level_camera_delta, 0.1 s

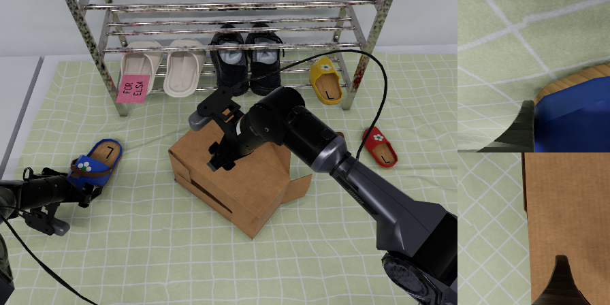R -5 575 376, -31 91 29, 67 0 74, 50. L -356 752 390, 25 79 56, -93 2 38, 84. Camera 777, 0 84 54, 100 0 0

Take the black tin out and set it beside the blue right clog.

R500500500500500500499 L505470490500502501460
